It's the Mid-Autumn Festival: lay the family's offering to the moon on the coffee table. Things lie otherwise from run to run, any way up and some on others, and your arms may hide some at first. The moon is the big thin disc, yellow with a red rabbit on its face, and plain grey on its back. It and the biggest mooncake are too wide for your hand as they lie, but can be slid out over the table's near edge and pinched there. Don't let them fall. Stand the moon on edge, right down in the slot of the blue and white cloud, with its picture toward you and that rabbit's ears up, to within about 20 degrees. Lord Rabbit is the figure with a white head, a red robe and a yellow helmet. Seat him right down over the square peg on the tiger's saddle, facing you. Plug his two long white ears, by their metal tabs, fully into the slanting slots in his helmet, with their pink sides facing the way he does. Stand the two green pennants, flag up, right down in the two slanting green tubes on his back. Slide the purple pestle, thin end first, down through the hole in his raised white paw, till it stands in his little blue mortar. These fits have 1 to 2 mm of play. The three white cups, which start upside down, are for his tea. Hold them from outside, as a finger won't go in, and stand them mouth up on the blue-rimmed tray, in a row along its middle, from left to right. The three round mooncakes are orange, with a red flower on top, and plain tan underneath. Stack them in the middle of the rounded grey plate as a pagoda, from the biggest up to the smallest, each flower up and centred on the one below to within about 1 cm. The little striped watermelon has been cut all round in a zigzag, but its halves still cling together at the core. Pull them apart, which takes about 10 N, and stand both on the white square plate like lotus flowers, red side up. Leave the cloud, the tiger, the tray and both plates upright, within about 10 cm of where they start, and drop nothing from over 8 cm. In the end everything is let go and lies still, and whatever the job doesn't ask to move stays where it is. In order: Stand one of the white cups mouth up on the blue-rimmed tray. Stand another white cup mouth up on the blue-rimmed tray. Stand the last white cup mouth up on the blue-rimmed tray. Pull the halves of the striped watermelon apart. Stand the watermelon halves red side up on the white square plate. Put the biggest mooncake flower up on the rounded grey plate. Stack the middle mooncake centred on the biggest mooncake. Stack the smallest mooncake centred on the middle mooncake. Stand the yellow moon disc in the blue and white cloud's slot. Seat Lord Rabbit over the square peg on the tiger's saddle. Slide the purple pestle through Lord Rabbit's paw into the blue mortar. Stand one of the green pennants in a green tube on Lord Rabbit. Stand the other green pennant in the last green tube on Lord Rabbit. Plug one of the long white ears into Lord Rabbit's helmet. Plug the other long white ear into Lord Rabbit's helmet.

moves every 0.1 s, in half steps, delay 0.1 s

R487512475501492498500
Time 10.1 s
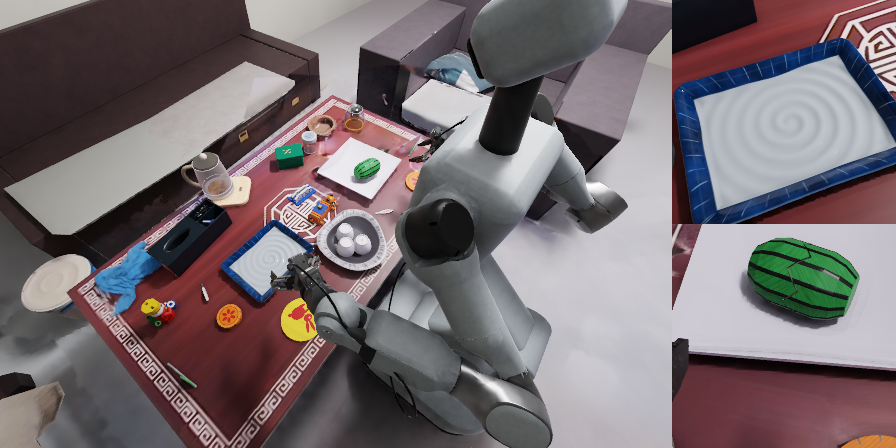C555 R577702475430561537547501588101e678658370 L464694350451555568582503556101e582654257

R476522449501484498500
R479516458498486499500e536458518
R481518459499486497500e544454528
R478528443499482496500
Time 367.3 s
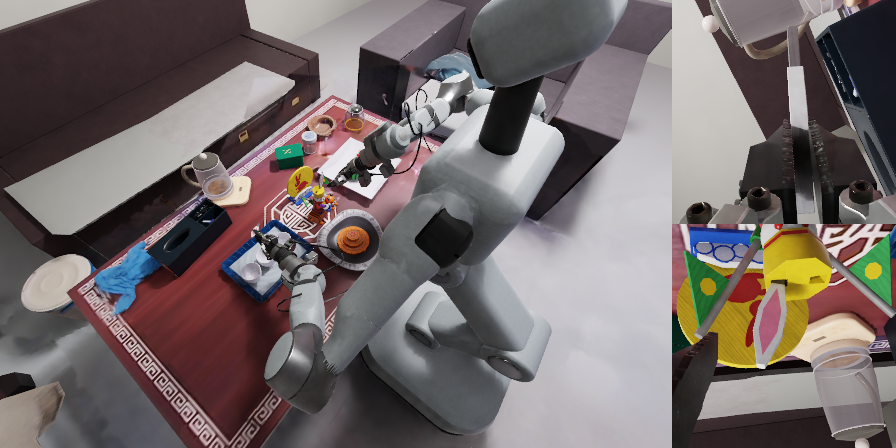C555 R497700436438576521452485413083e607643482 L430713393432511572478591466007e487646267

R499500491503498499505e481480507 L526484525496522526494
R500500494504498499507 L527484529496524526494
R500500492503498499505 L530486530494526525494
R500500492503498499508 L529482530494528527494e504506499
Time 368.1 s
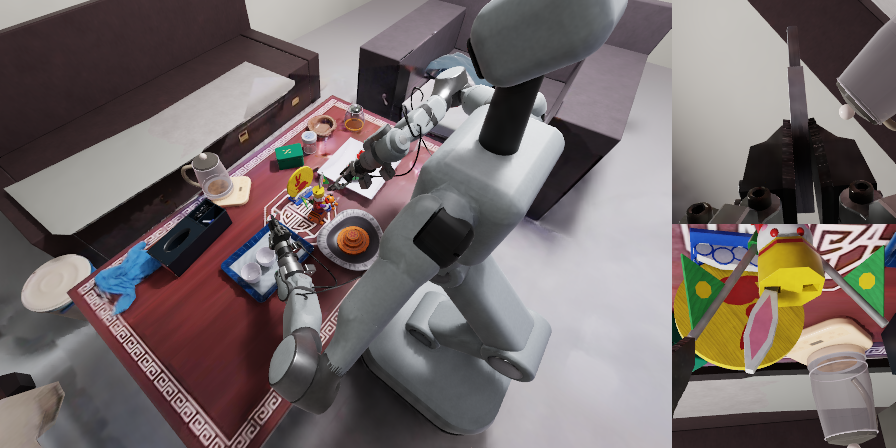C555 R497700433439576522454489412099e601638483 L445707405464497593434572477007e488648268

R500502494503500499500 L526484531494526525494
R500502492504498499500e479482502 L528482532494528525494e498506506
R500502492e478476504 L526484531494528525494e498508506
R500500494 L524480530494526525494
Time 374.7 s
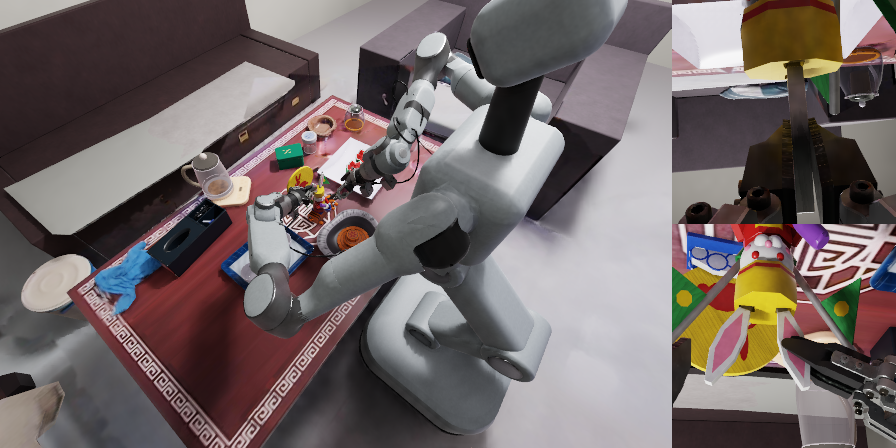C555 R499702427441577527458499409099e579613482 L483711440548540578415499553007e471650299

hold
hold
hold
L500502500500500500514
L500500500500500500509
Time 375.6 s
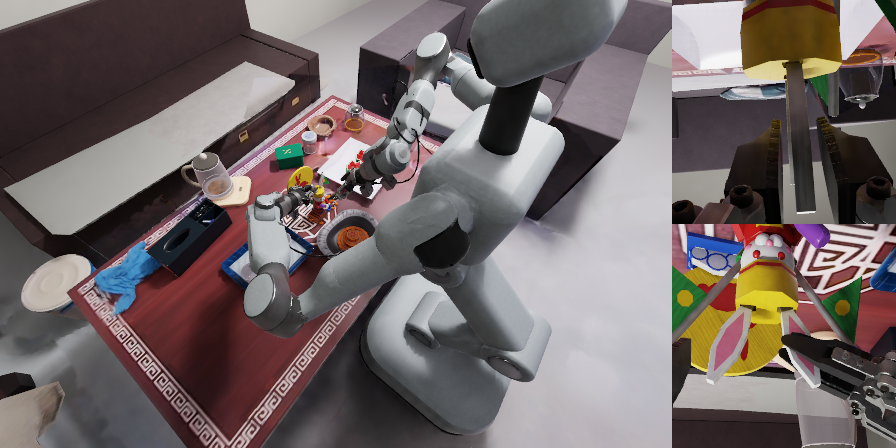C555 R499702427441577527458499409099e579613482 L483711439548541577415499553015e471650298

L493494489
L486488479
L477478466
L474468463
L469456457502500501527
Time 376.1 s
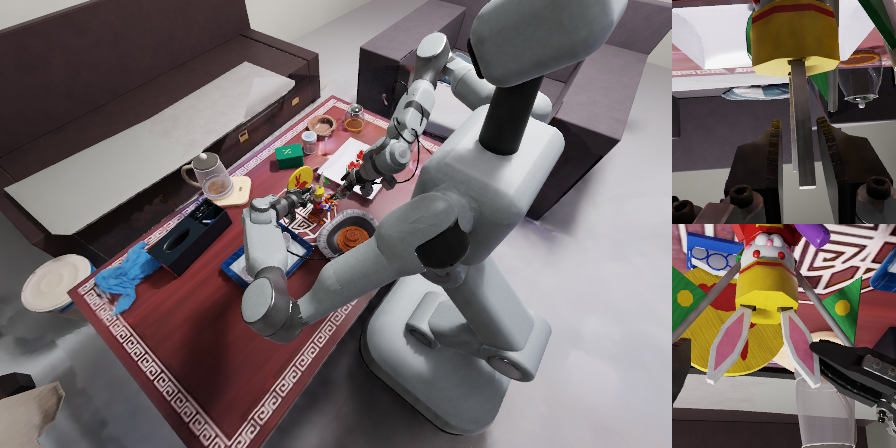C555 R499702427441577527458499409099e579613482 L479708433548541577415500553015e471646294

L468448455502500501527
L465442451502500501540
L467440452502500501540
L466438454501500503540
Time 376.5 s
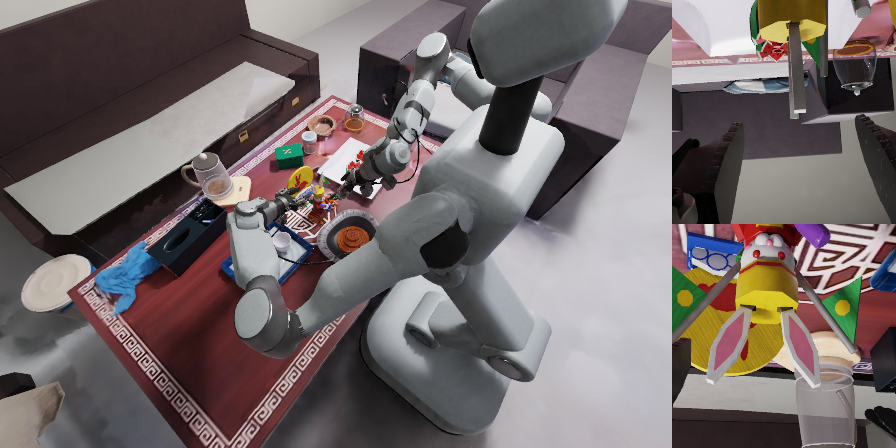C555 R499702427441577527458499409099e579613482 L473698423549540577415500553064e471640286

L466438454501500503536
L479460473502500501523
L492486493502500501511
L502498501
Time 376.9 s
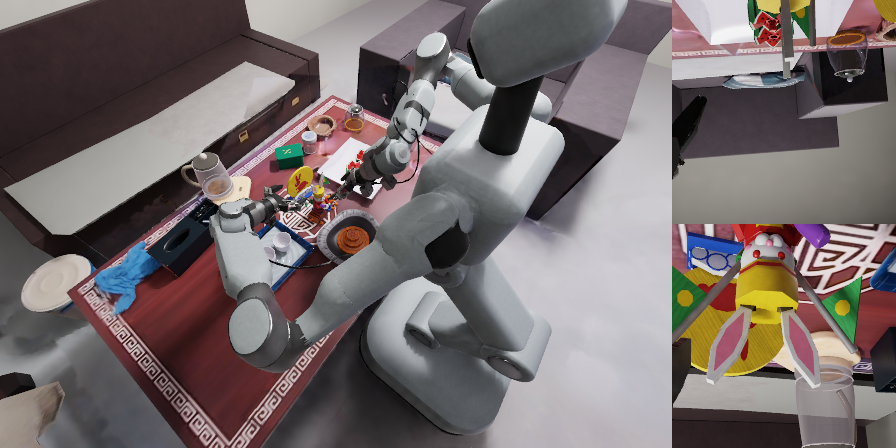C555 R499702427441577527458499409099e579613482 L468690417548540578415499553100e472635281

hold
hold
hold
hold
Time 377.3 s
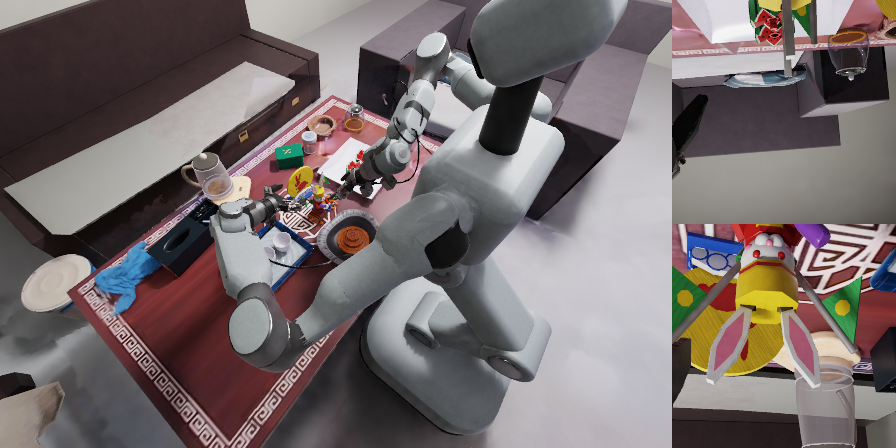C555 R499702427441577527458499409099e579613482 L468690417549540578415499553100e472635281

hold
hold
hold
hold
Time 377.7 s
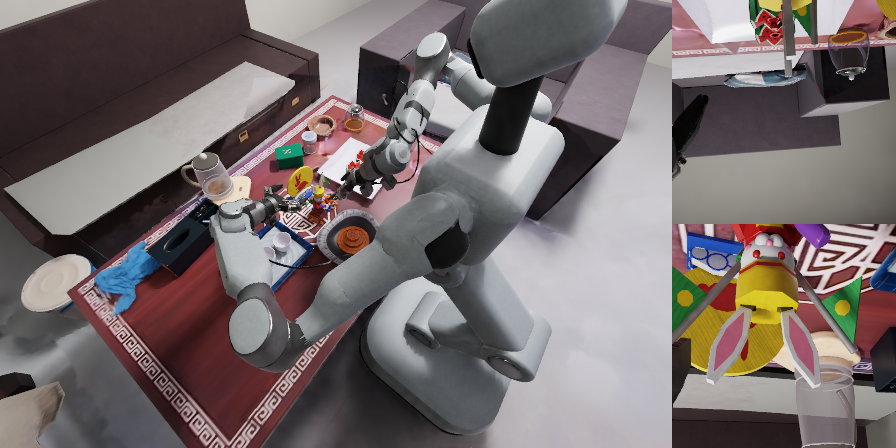C555 R499702427441577527458499409099e579613482 L468690417549540578415499553100e472635281

hold
hold
hold
hold
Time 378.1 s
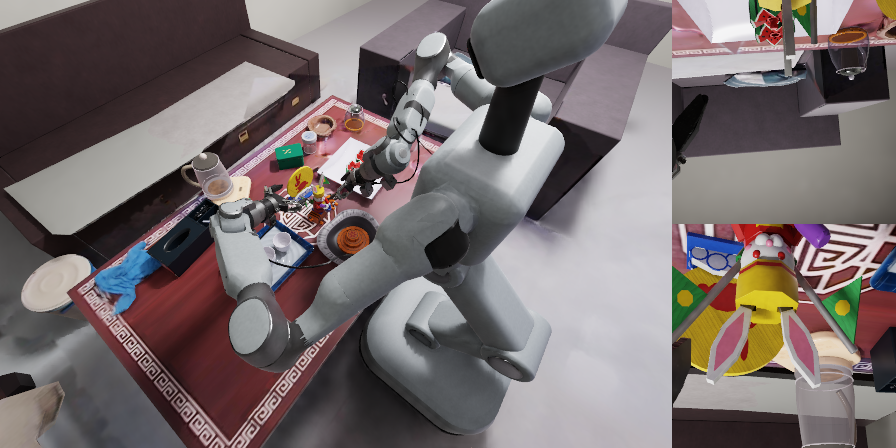C555 R499702427441577527458499409099e579613482 L468690417549540578415499553100e472635281

done
